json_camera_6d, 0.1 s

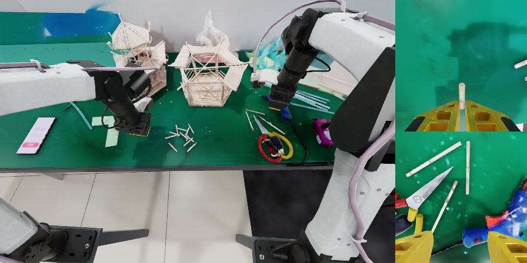R 260 -107 548, 1 48 88, 33 -83 45, 46. L -188 3 550, 7 47 88, 98 12 -14, 3. Camera 528, -3 -50 -86
{"right": {"position": [0.260, -0.107, 0.548], "rotation": [-0.943, -0.289, 0.166, 0.334, -0.828, 0.450], "gripper": 0.046}, "left": {"position": [-0.188, 0.003, 0.550], "rotation": [0.172, -0.874, 0.454, 0.983, 0.121, -0.140], "gripper": 0.003}}

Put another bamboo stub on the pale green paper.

{"right": {"position": [0.260, -0.107, 0.548], "rotation": [-0.943, -0.290, 0.166, 0.334, -0.828, 0.450], "gripper": 0.047}, "left": {"position": [-0.228, 0.007, 0.553], "rotation": [0.261, -0.853, 0.453, 0.964, 0.205, -0.170], "gripper": 0.000}}
